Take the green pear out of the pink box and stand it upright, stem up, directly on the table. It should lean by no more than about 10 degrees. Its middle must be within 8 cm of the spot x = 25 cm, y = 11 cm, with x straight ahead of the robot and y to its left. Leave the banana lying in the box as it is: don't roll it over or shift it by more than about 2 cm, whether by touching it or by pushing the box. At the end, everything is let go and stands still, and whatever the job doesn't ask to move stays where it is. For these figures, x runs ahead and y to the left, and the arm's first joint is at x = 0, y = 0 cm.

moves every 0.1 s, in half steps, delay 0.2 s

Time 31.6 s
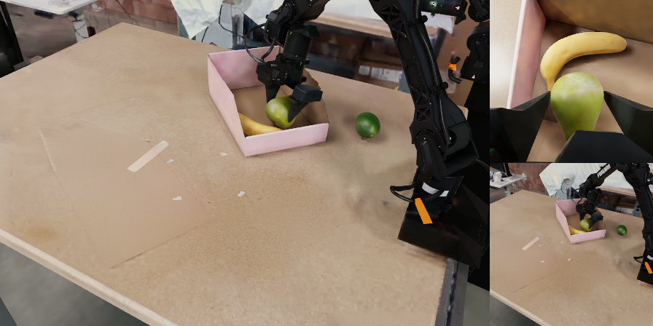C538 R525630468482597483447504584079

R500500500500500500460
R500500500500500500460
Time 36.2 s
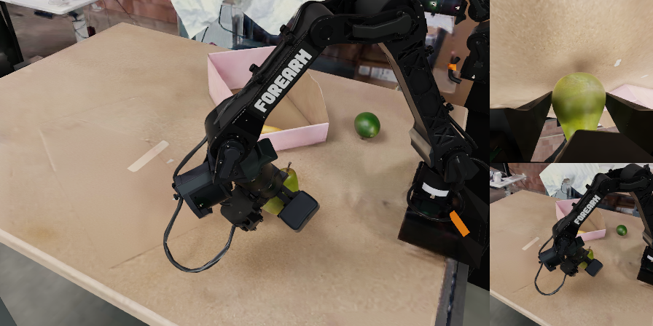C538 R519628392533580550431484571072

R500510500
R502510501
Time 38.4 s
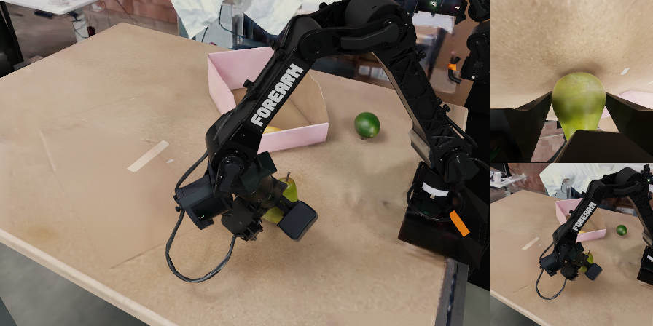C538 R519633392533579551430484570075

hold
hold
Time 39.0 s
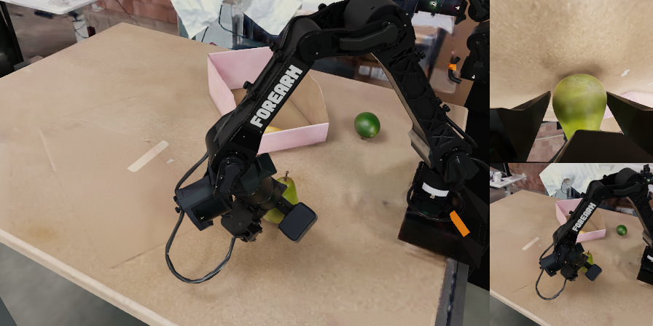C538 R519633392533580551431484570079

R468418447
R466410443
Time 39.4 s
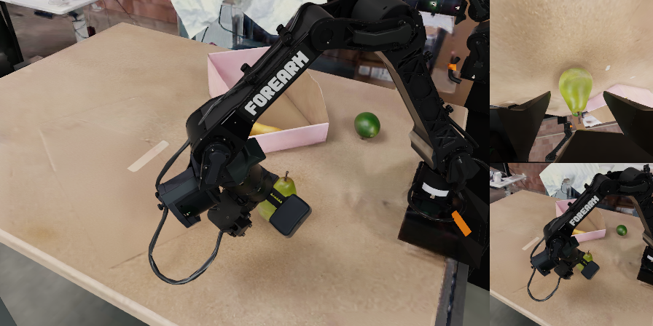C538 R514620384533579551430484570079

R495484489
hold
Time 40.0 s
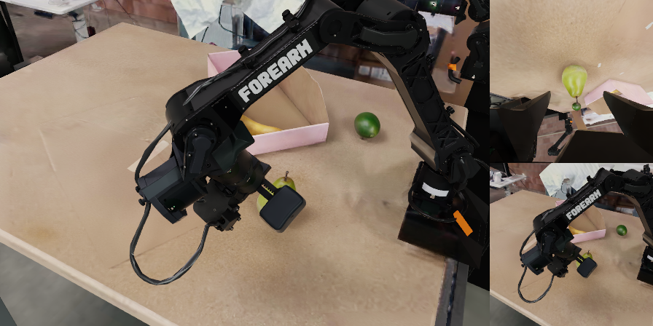C538 R510611378533579551431483570079

hold
hold
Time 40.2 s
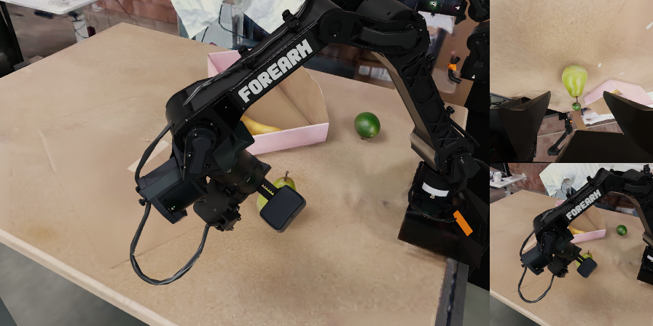C538 R510611378533579551431483570079

hold
hold
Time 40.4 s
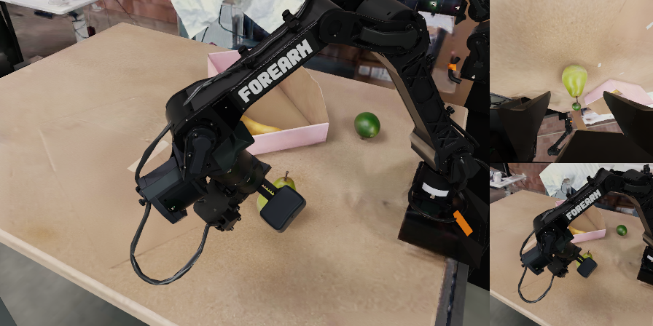C538 R510611378533579551431483570079

hold
hold
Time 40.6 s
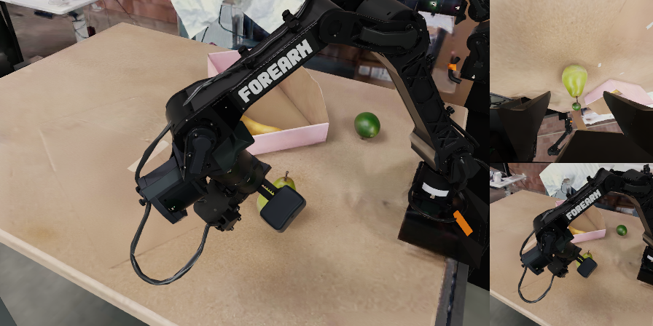C538 R510611378533579551431483570079

hold
hold
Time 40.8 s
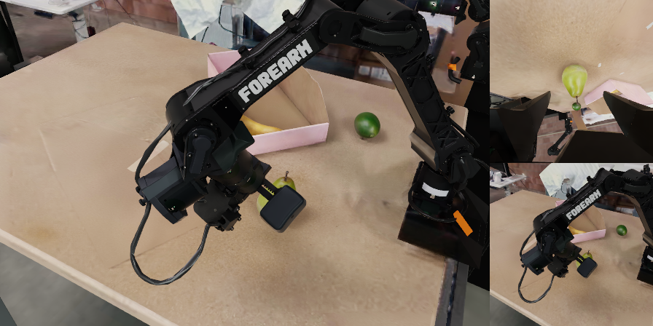C538 R510611378533579551431483570079

hold
hold
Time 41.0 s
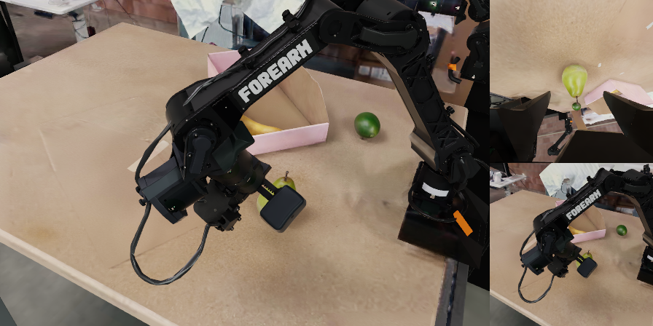C538 R510611378533579551431483570079

done
